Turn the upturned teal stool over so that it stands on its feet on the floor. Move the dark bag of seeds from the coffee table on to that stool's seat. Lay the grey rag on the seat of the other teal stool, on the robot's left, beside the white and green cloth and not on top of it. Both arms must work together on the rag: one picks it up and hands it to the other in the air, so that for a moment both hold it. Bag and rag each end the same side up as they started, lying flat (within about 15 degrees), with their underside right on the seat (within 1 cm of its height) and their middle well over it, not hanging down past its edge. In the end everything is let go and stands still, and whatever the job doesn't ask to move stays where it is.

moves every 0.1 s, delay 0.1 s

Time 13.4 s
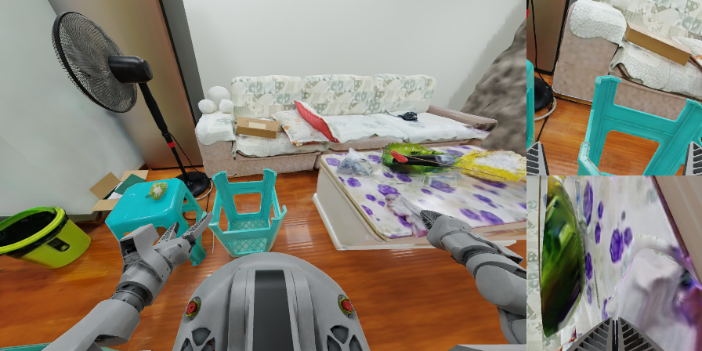C538 R654616340543538582483593467001e587586189 L440610329504536593595469508119e455564166 E500539

R503500501
hold
hold
hold
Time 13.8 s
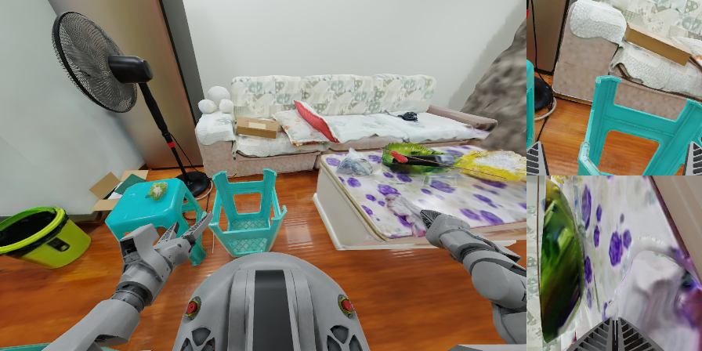C538 R655617340545538581481592467001e587587190 L440610329504536593595469508119e455564166 E500539

hold
R500502500
R500505500
R501506500
R501505499
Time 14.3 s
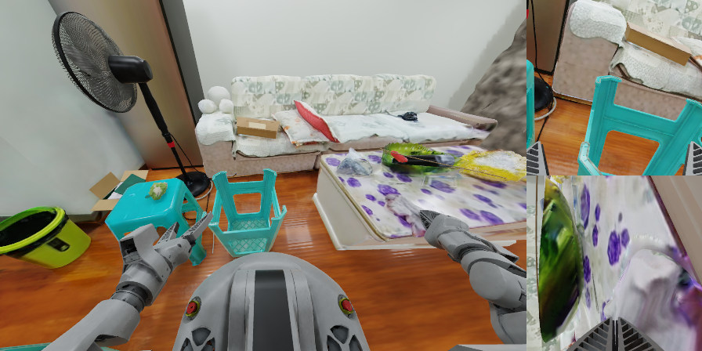C538 R655618341545538581481592467001e586587190 L440610329504536593595469508119e455564166 E500539

R501505500
R500506500
R500506500
R500505500
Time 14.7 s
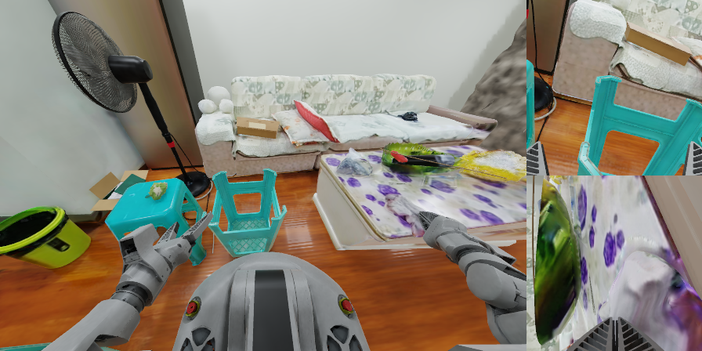C538 R655619340545538581481592467001e586588190 L440610329504536593595469508119e455564166 E500539

R500505500
R500506500
R500507500
R499506499
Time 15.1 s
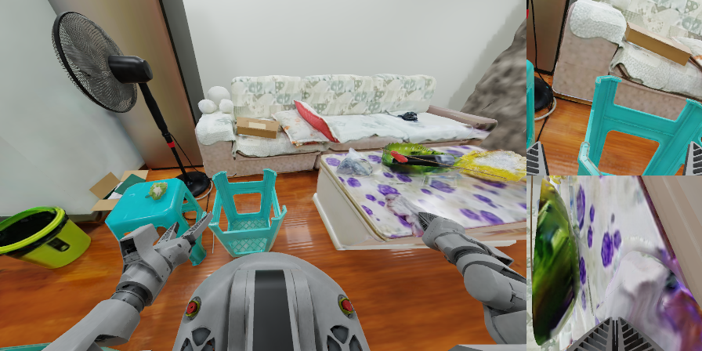C538 R655621341545538581482593467001e586588191 L440610329504536593595469508119e455564166 E500539

R500500500
hold
R500500500
hold
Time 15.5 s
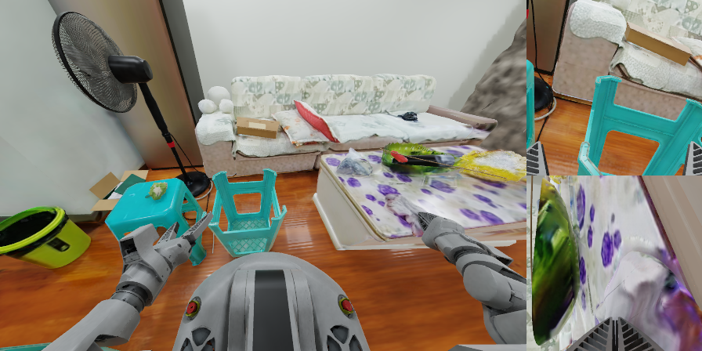C538 R655621341545538581482593467001e586588191 L440610329504536593595469508119e455564166 E500539

R500501497
R500502494
R499503489
R499503486
R499503485
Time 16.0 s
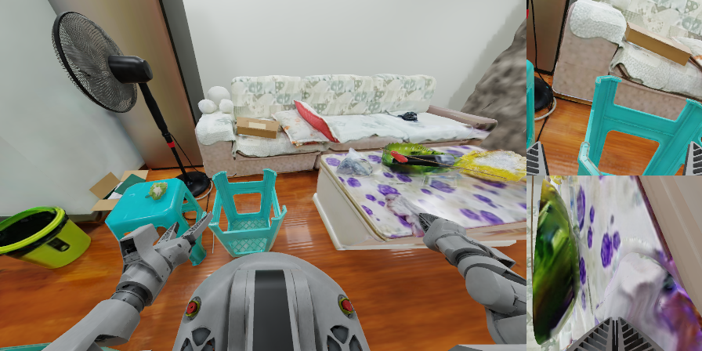C538 R655621339545538581482593467001e585587189 L440610329504536593595469508119e455564166 E500539

R499502487
R499502489
R499501491
R500501492
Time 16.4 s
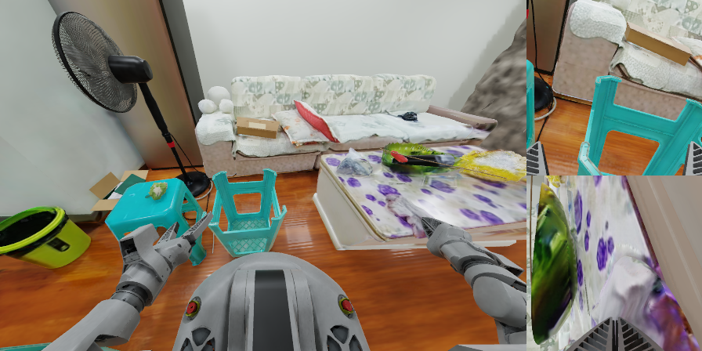C538 R655621335545538581482593467001e583585186 L440610329504536593595469508119e455564166 E500539

R500501493
R500501493
R500500493
R500500494
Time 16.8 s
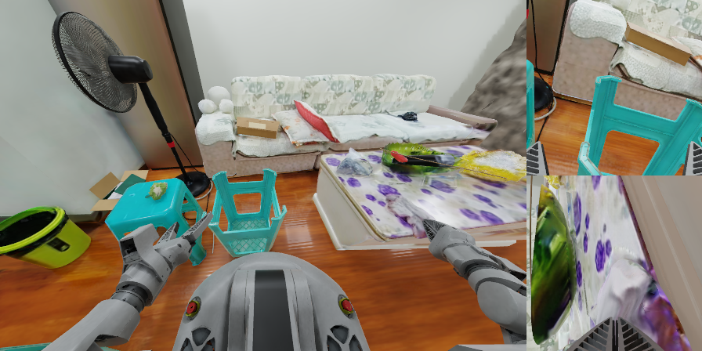C538 R655621333545538581482593467001e582584184 L440610329504536593595469508119e455564166 E500539

R500501496
R500501498
hold
hold
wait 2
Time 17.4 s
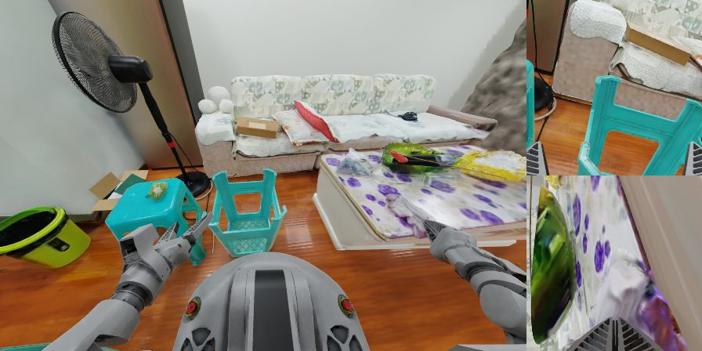C538 R654621332545538581481593467001e582583184 L440610329504536593595469508119e455564166 E500539

hold
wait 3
R500496506499498497500
R501491512497496494500
R502485522494492489500
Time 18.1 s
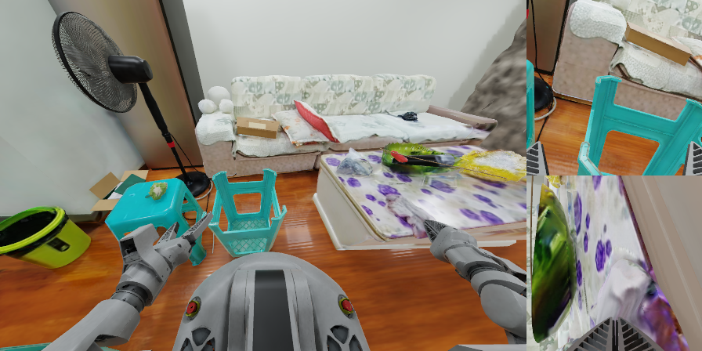C538 R655620333544538581485592465001e585583185 L440610329504536593595469508119e455564166 E500539

R502480531493490486500
R500484537491488487500
R499490539489488489500
R499494539488488490500
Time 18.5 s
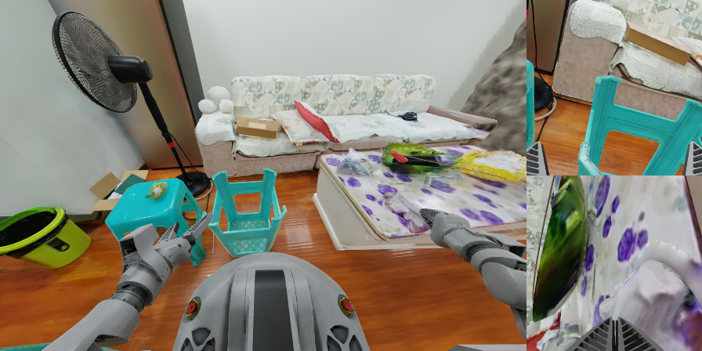C538 R655616343540541582503589454001e596581190 L440610329504536593595469508119e455564166 E500539

R498496540488488490500
R498497540487488490500
R498496540487488490500
R499495541488488490500
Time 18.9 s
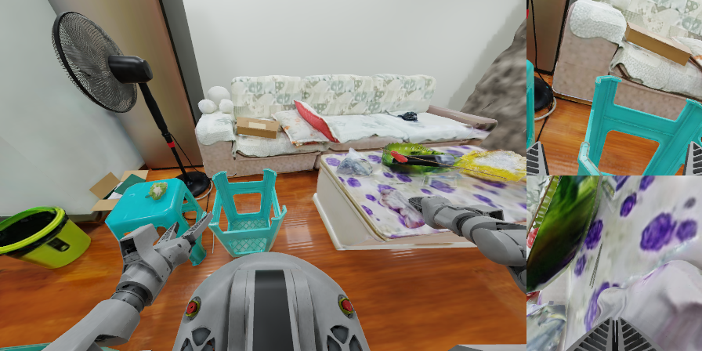C538 R655617357533552579523577440001e612577204 L440610329504536593595469508119e455564166 E500539

R499495541488488491500
R499497539487489492500
R499500538486489493500
R499505536484490496500
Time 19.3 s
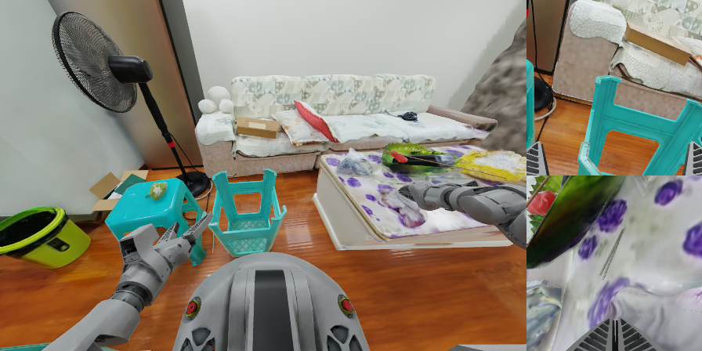C538 R654618371527563573540562432001e625568223 L440610329504536593595469508119e455564166 E500539

R501506535484492497500
R503507527489494497500e510473548
R505507519494496497500e504485531
R502506507
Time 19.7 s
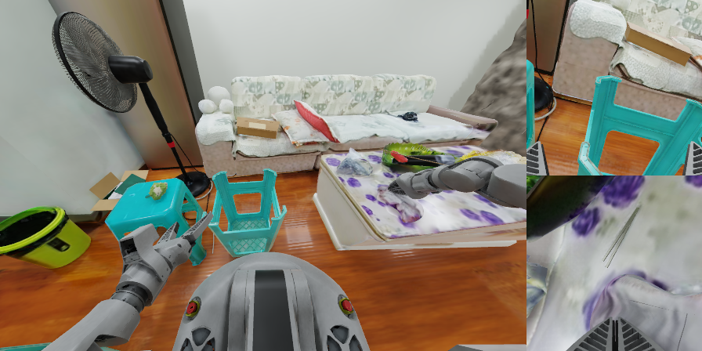C538 R654625381522576562549546426001e631557242 L440610329504536593595469508119e455564166 E500539

R501510495
R500512484e493525487
R500511480e492527485
R499511482
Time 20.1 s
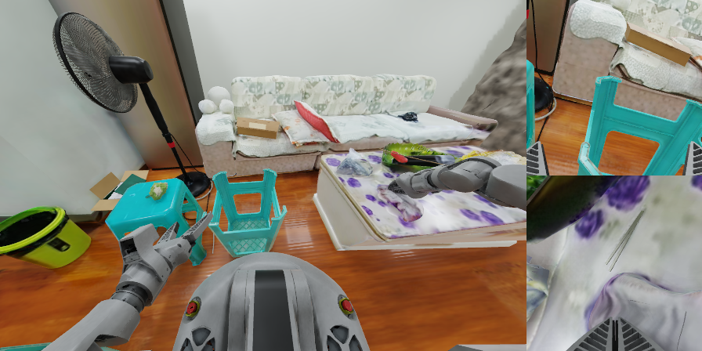C538 R654625381522575563550547427001e630560242 L440610329504536593595469508119e455564166 E500539

R499510485
R499510485
R499511485
R500511486
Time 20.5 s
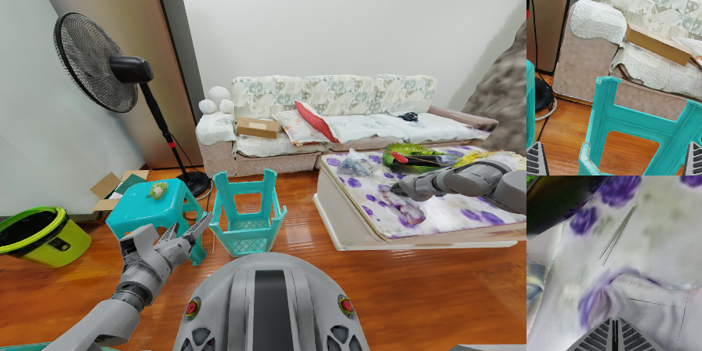C538 R654625377521575563549547427001e628564239 L440610329504536593595469508119e455564166 E500539

R500510488
R500510488
R501510488
R501510487
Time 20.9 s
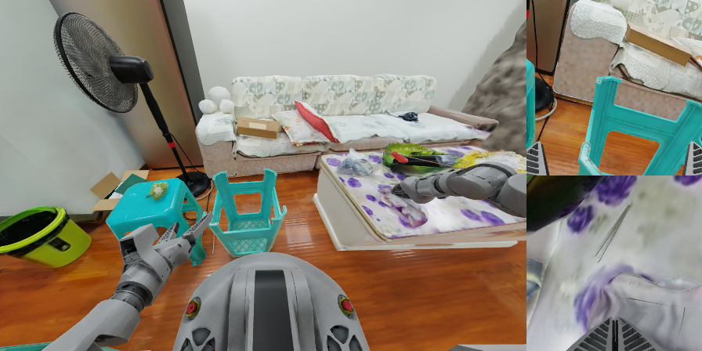C538 R654625375521575563549548427001e628566237 L440610329504536593595469508119e455564166 E500539

R501510489
R500510491
R500509493
R501509493
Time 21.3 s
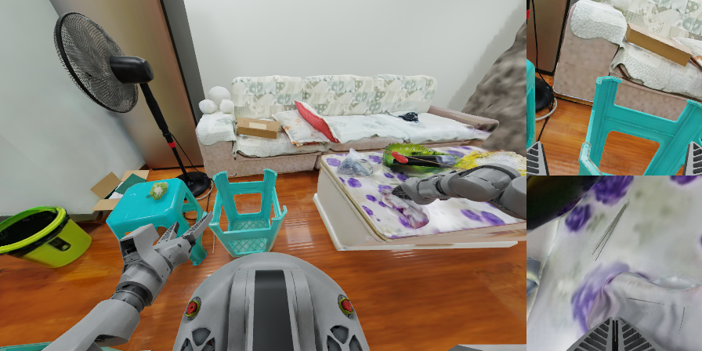C538 R654625374521575563549547427001e628566235 L440610329504536593595469508119e455564166 E500539

R501509493
R500509494
R501509494
R501509493
R500507491
R499505488
R497506483
R496506479
R496507477
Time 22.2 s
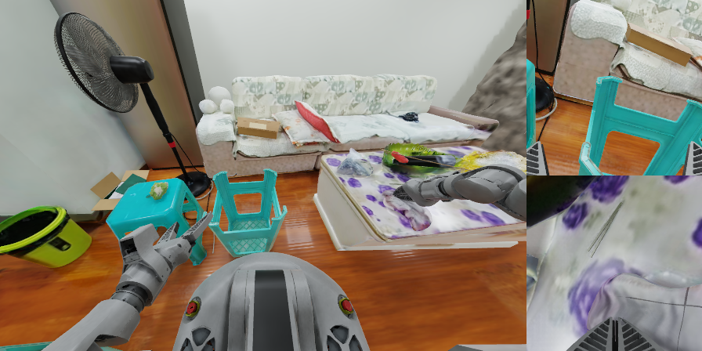C538 R653625370521575562549547427001e627567232 L440610329504536593595469508119e455564166 E500539

R497508478e499497480
R498508485e502491485
R498509486
R497506486
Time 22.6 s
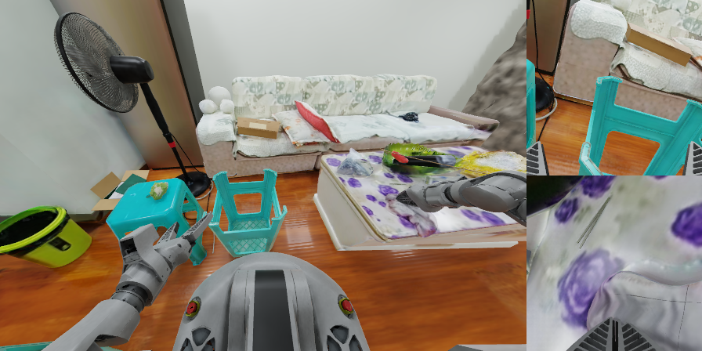C538 R652625364522575562550546427001e627566227 L440610329504536593595469508119e455564166 E500539

R498506486
R499506488e501493490
R499506490e503490491
R498508490
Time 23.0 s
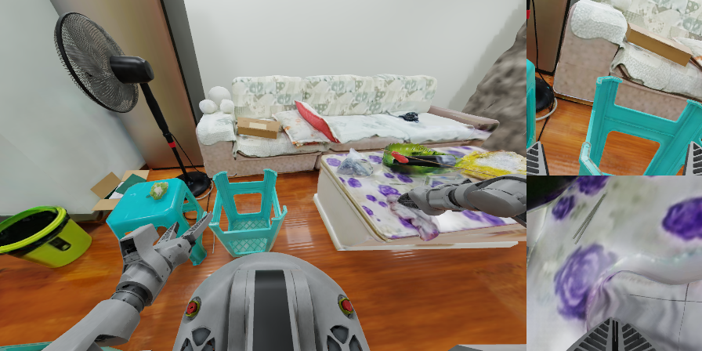C538 R652625361521575562550546427001e627566224 L440610329504536593595469508119e455564166 E500539

R498506491
R498506491
R499506491e501493492
R499506492e502492494
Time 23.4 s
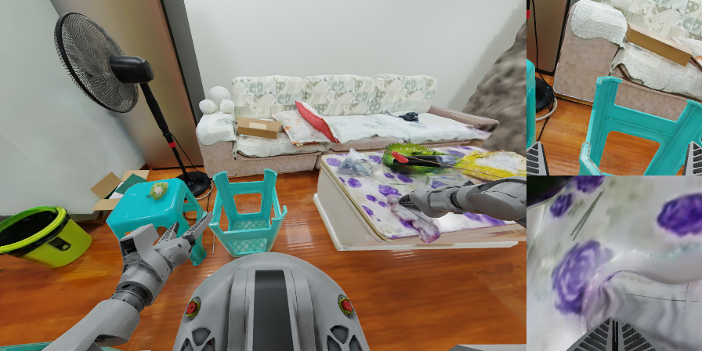C538 R651625359521575562550547427001e627564222 L440610329504536593595469508119e455564166 E500539

R499507494
R499506496
R499505497
R499505497
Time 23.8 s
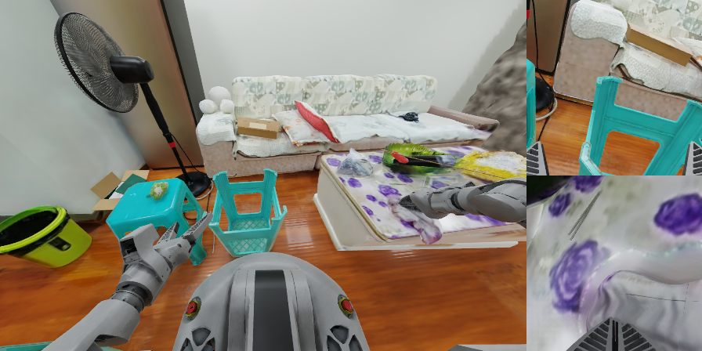C538 R651625359522575562550546427001e627563221 L440610329504536593595469508119e455564166 E500539

R499505497
R499505496
R499505496
R499500497
R499494498
R499484497500501501505
R499476498502502501505
R498480490507505503506e495498478
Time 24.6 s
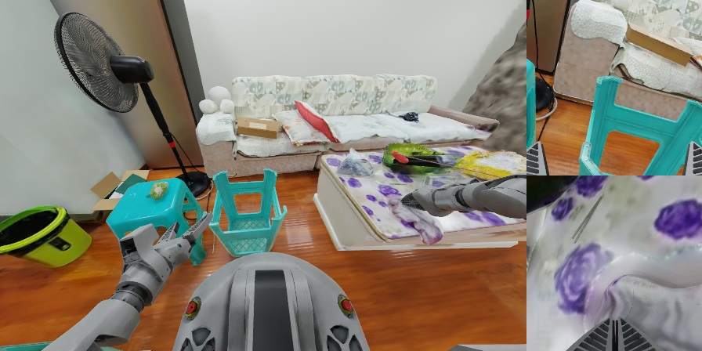C538 R651621358522576562548547426001e627562219 L440610329504536593595469508119e455564166 E500539

R497486483510508505506e489502464
R498496473511512506506
R499496472513513506506
R499496471515513507508
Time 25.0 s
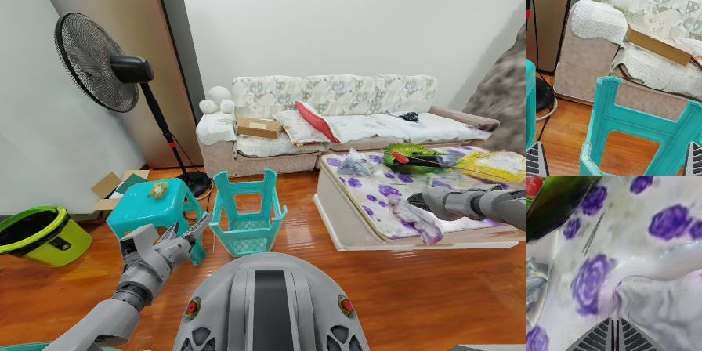C538 R649614352524567570537560429003e622565207 L440610329504536593595469508119e455564166 E500539

R500496470515513507507
R500499467515513508515e456512455
R499500465515513508513e451508456
R500503461515512508518
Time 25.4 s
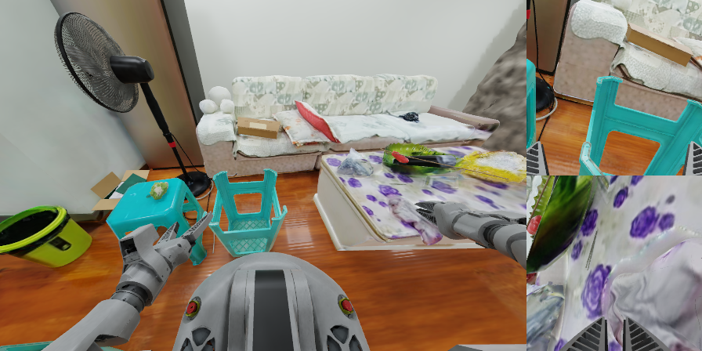C538 R648612341530554579518578440017e606571189 L440610329504536593595469508119e455564166 E500539

R499504460515511508513
R501505471509508505507
R501504471508507504513
R498502468512508506512
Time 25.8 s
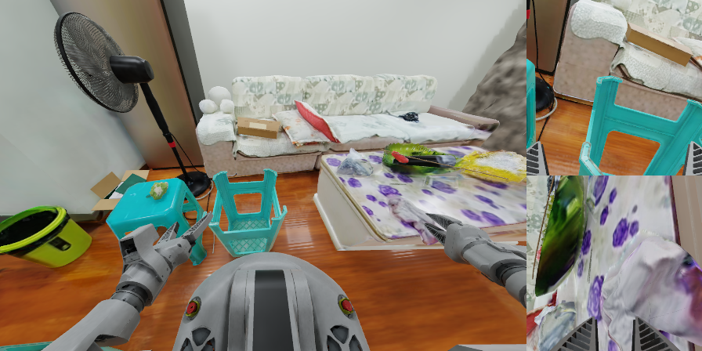C538 R647612329535542583504588453033e587572176 L440610329504536593595469508119e455564166 E500539

R498506473509507505507
R498510473508506504530
R497512472509505504530
R499514475506504504517
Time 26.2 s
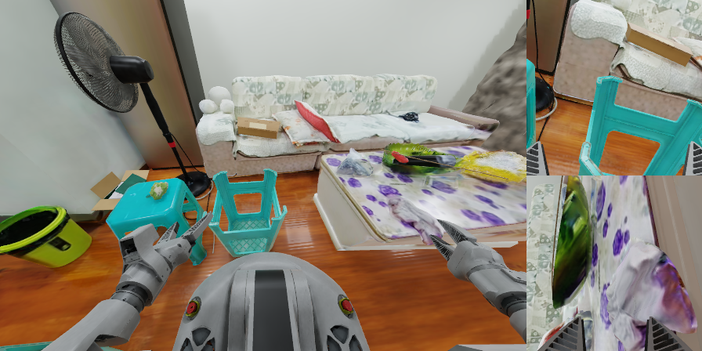C538 R646614317540531586493595469067e572570171 L440610329504536593595469508119e455564166 E500539

R500516482503503502517
R498517486503502502516e485502500
R498517487502501501509
R499514490502500501500
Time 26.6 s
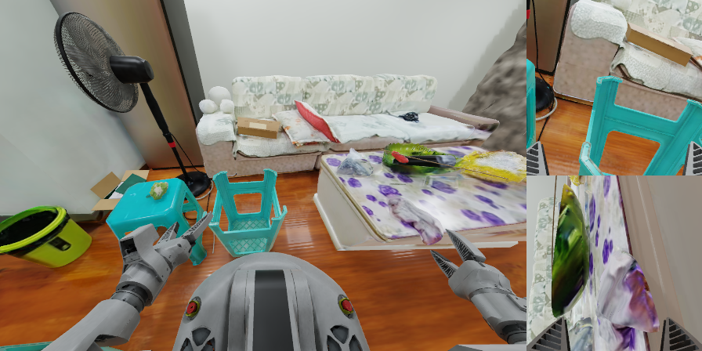C538 R646619311542528586490596473083e565569169 L440610329504536593595469508119e455564166 E500539

R498511493
R498509496501500501500
R498507497
R498507497
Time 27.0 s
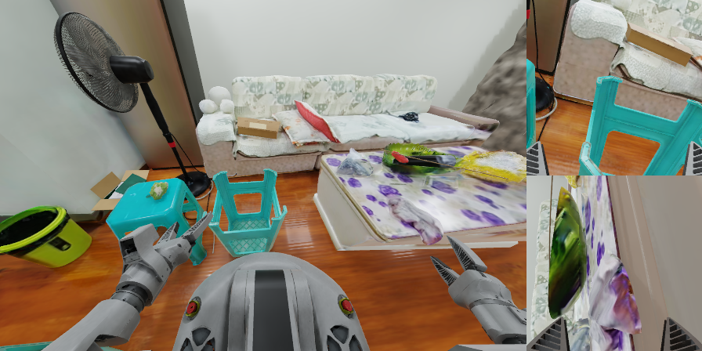C538 R646622308542527587489596475083e564569169 L440610329504536593595469508119e455564166 E500539

R498507498501500500500
R498507498
R498506498
R497505499501500500500
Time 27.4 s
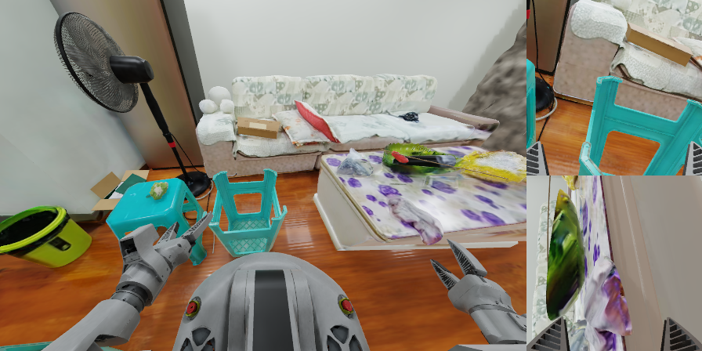C538 R647624306542526587489596476083e563569169 L440610329504536593595469508119e455564166 E500539

R497504500
R498503501
R498501502
R498501502
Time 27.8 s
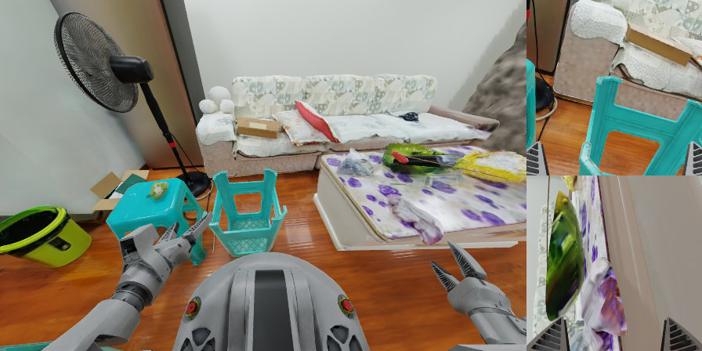C538 R646625306543526587489597477083e562569169 L440610329504536593595469508119e455564166 E500539

R498500503
R498500503
R498501502
hold
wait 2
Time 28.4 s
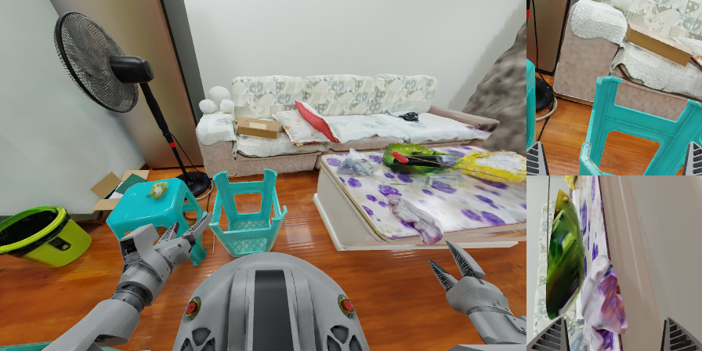C538 R646625306542526587489597477083e563570170 L440610329504536593595469508119e455564166 E500539

hold
R503502507
R507504513
R511504521
R513504523
R513501521
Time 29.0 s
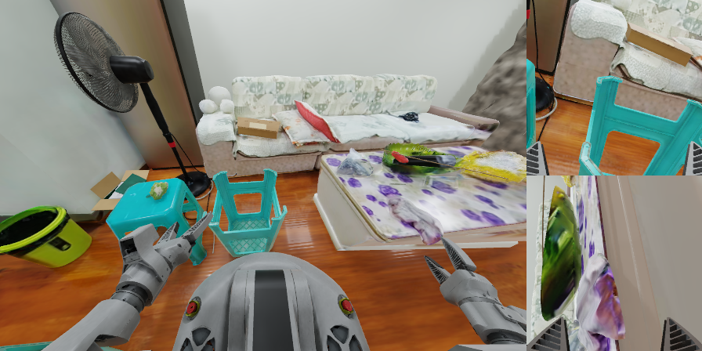C538 R648628313542526587489596476083e566575173 L440610329504536593595469508119e455564166 E500539

R512500517
R510499514
R509499511
R509498508
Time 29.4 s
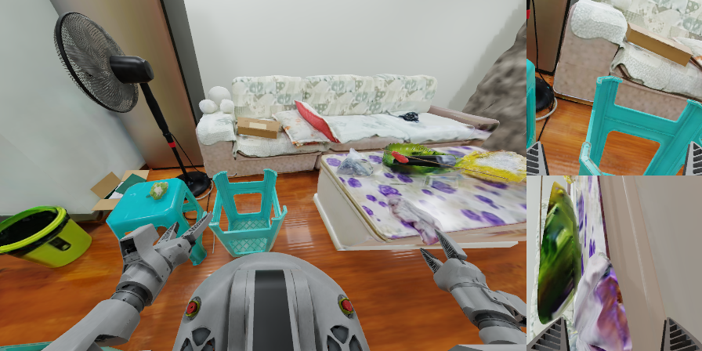C538 R650629319542526587489597476083e569579177 L440610329504536593595469508119e455564166 E500539

R508499506
R507499505
R506499504
R506499504
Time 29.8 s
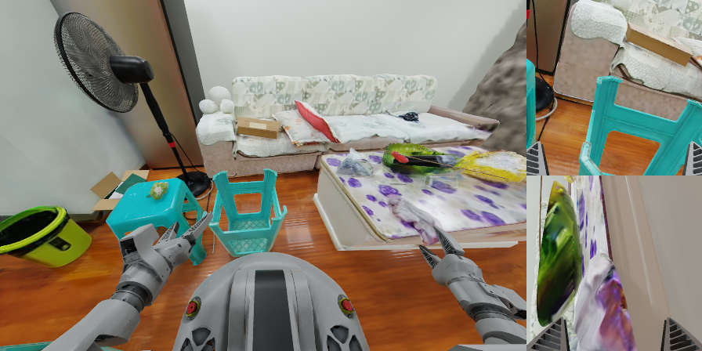C538 R652629322542526587489597476083e571581179 L440610329504536593595469508119e455564166 E500539

R506499504
R506499504
R506499502500501501460
R505499500500501501460
